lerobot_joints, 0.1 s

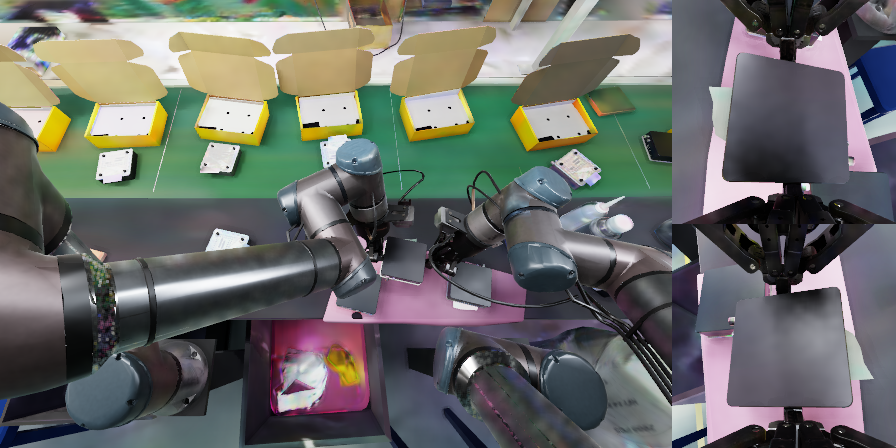R joints 76 -111 145 -109 -72 92, 250 -224 78, -16 35 -92, 93 -25 -26, 0. L joints 26 -70 112 -136 -113 -143, 269 -101 72, -32 -22 -92, -94 23 27, 0. Camera 72 5 750, 39 0 -92, 0 -100 0
{"right_j1.pos": 76.5, "right_j2.pos": -111.3, "right_j3.pos": 144.8, "right_j4.pos": -108.9, "right_j5.pos": -71.8, "right_j6.pos": 92.0, "right_grip.pos": 0, "left_j1.pos": 25.5, "left_j2.pos": -70.3, "left_j3.pos": 111.5, "left_j4.pos": -135.5, "left_j5.pos": -112.9, "left_j6.pos": -142.7, "left_grip.pos": 0}

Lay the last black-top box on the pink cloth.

{"right_j1.pos": 71.7, "right_j2.pos": -114.2, "right_j3.pos": 146.4, "right_j4.pos": -106.0, "right_j5.pos": -72.7, "right_j6.pos": 87.0, "right_grip.pos": 0, "left_j1.pos": 23.5, "left_j2.pos": -68.7, "left_j3.pos": 109.6, "left_j4.pos": -136.9, "left_j5.pos": -113.0, "left_j6.pos": -144.8, "left_grip.pos": 0}
